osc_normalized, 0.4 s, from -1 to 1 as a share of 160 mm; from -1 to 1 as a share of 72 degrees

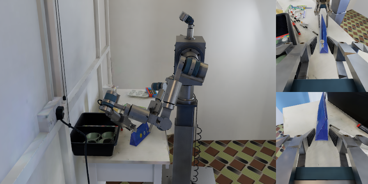R 258 224 30, 27 76 -60, 94 -35 -1, 45. L 323 378 103, -25 -71 -66, -94 34 0, 33. Camera 83 1828 880, 13 -93 -34, -99 -14 0

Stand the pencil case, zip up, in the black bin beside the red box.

[0.000, 0.000, 0.000, 0.000, 0.000, 0.000, 0.24, -0.094, -0.227, -0.028, 0.145, -0.054, 0.002, 0.26]
